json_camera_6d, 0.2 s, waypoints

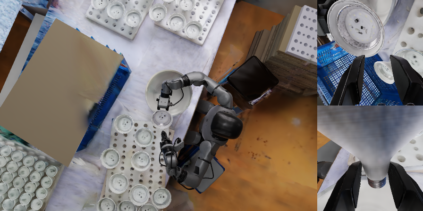R 21 44 1298, -13 91 39, -99 -16 5, 32. L 25 157 1196, -19 -63 76, 5 76 65, 33. Camera 1504, 0 -8 -100
{"right": {"position": [0.021, 0.044, 1.298], "rotation": [-0.109, 0.380, -0.918, -0.986, -0.159, 0.051], "gripper": 0.032}, "left": {"position": [0.025, 0.157, 1.196], "rotation": [0.981, -0.161, 0.107, 0.054, 0.761, 0.647], "gripper": 0.033}}

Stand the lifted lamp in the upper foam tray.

{"right": {"position": [0.018, 0.047, 1.288], "rotation": [-0.091, 0.356, -0.930, -0.986, -0.161, 0.035], "gripper": 0.000}, "left": {"position": [0.025, 0.158, 1.197], "rotation": [0.980, -0.166, 0.111, 0.055, 0.760, 0.647], "gripper": 0.034}}
